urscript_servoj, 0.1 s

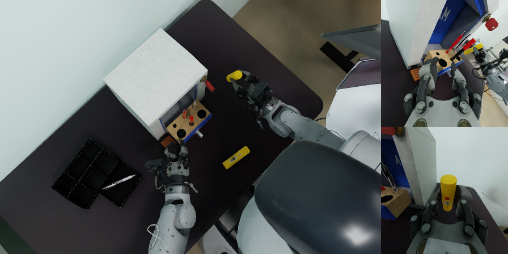R joints -107 -69 86 -101 -76 5 -25, 433 -280 171, 98 8 16, 7 -99 8, 32. L joints 54 -42 -11 -104 11 4 25, 404 39 158, 71 -69 -13, -52 -64 56, 26. Camera 253 126 1334, 14 -13 -98, -70 -71 0
servoj([-1.8590, -1.1958, 1.5027, -1.7608, -1.3232, 0.0845, -0.4440]) # right
rq_move(188) # right
servoj([0.9431, -0.7299, -0.1962, -1.8217, 0.1948, 0.0655, 0.4437]) # left
rq_move(200) # left

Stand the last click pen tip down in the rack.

servoj([-1.8861, -1.1840, 1.4781, -1.7868, -1.3473, 0.0690, -0.4806]) # right
rq_move(201) # right
servoj([0.9501, -0.7085, -0.2159, -1.8252, 0.1282, 0.0365, 0.4268]) # left
rq_move(198) # left
